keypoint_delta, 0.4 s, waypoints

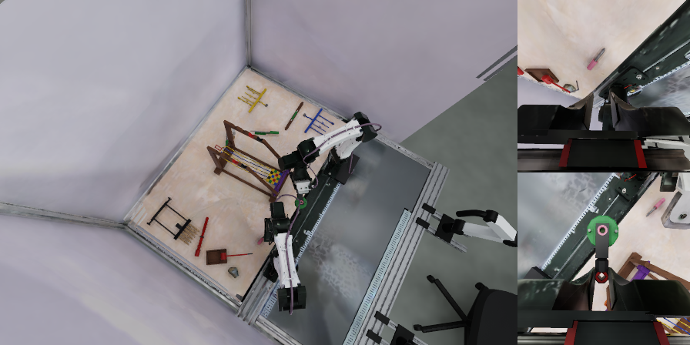R 195 1138 258, 9 71 -70, -99 1 -11, 25. L 63 1182 26, -14 99 -2, 99 14 -3, 33. Camera 1298, 1 96 28, 100 -1 0

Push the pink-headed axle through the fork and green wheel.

R500500500475501497525500503 L494513497493499523513501474
